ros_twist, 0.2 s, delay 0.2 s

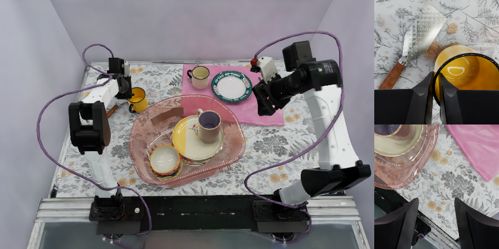R 271 -219 302, 36 38 -85, 70 -71 -3, 50. L 493 312 73, 55 5 -83, 9 -100 1, 6. Camera -186 20 958, 51 2 -86, 0 -100 -2

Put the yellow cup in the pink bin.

right_twist: {linear: {x: 0.000, y: 0.000, z: 0.000}, angular: {x: 0.00, y: 0.00, z: 0.00}}
right_gripper: {position: 0.050}
left_twist: {linear: {x: 0.002, y: 0.001, z: 0.081}, angular: {x: 0.00, y: 0.01, z: 0.00}}
left_gripper: {position: 0.000}
